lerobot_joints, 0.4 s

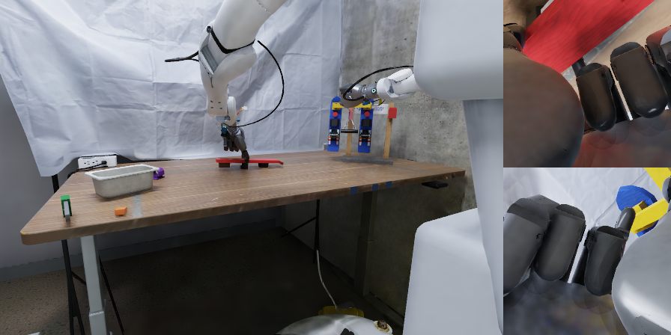R joints -65 -66 -7 -126 -140 19 25, 600 -360 295, 68 -66 32, -70 -72 0, 31, tips -71 -144 220, -69 -184 220, -31 -144 124, -10 -148 122, 4 -150 111. L joints 1 26 66 -48 31 -13 -13, 697 110 39, -1 -15 -99, 99 -10 0, 48, tips -56 133 228, -55 193 229, -23 143 133, -3 147 129, 11 154 117. Camera -321 512 228, 90 -39 -20, -40 -92 0
{"right_j1.pos": -65.2, "right_j2.pos": -66.2, "right_j3.pos": -7.3, "right_j4.pos": -126.4, "right_j5.pos": -140.4, "right_j6.pos": 19.1, "right_j7.pos": 24.5, "right_grip.pos": 33, "right_thumb_x.pos": -70.6, "right_thumb_y.pos": -144.5, "right_thumb_z.pos": 219.7, "right_index_x.pos": -68.9, "right_index_y.pos": -184.4, "right_index_z.pos": 220.1, "right_middle_x.pos": -31.3, "right_middle_y.pos": -143.7, "right_middle_z.pos": 124.0, "right_ring_x.pos": -9.9, "right_ring_y.pos": -147.9, "right_ring_z.pos": 121.7, "right_little_x.pos": 4.3, "right_little_y.pos": -149.8, "right_little_z.pos": 110.6, "left_j1.pos": 0.6, "left_j2.pos": 26.0, "left_j3.pos": 66.3, "left_j4.pos": -48.4, "left_j5.pos": 30.9, "left_j6.pos": -12.8, "left_j7.pos": -13.4, "left_grip.pos": 51, "left_thumb_x.pos": -56.0, "left_thumb_y.pos": 133.1, "left_thumb_z.pos": 228.1, "left_index_x.pos": -55.0, "left_index_y.pos": 193.5, "left_index_z.pos": 229.4, "left_middle_x.pos": -22.6, "left_middle_y.pos": 143.0, "left_middle_z.pos": 132.9, "left_ring_x.pos": -3.5, "left_ring_y.pos": 146.8, "left_ring_z.pos": 129.0, "left_little_x.pos": 10.7, "left_little_y.pos": 154.1, "left_little_z.pos": 117.2}

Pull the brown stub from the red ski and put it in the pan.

{"right_j1.pos": -65.3, "right_j2.pos": -66.2, "right_j3.pos": -7.2, "right_j4.pos": -126.6, "right_j5.pos": -140.5, "right_j6.pos": 18.9, "right_j7.pos": 24.3, "right_grip.pos": 36, "right_thumb_x.pos": -70.5, "right_thumb_y.pos": -144.8, "right_thumb_z.pos": 219.7, "right_index_x.pos": -68.7, "right_index_y.pos": -184.1, "right_index_z.pos": 220.1, "right_middle_x.pos": -31.3, "right_middle_y.pos": -143.7, "right_middle_z.pos": 124.0, "right_ring_x.pos": -9.9, "right_ring_y.pos": -147.9, "right_ring_z.pos": 121.7, "right_little_x.pos": 4.3, "right_little_y.pos": -149.8, "right_little_z.pos": 110.6, "left_j1.pos": 0.5, "left_j2.pos": 25.9, "left_j3.pos": 66.4, "left_j4.pos": -47.9, "left_j5.pos": 30.9, "left_j6.pos": -13.2, "left_j7.pos": -13.2, "left_grip.pos": 1, "left_thumb_x.pos": -56.0, "left_thumb_y.pos": 133.1, "left_thumb_z.pos": 228.1, "left_index_x.pos": -55.0, "left_index_y.pos": 193.5, "left_index_z.pos": 229.4, "left_middle_x.pos": -22.7, "left_middle_y.pos": 143.0, "left_middle_z.pos": 132.8, "left_ring_x.pos": -3.5, "left_ring_y.pos": 146.9, "left_ring_z.pos": 129.0, "left_little_x.pos": 10.7, "left_little_y.pos": 154.1, "left_little_z.pos": 117.1}
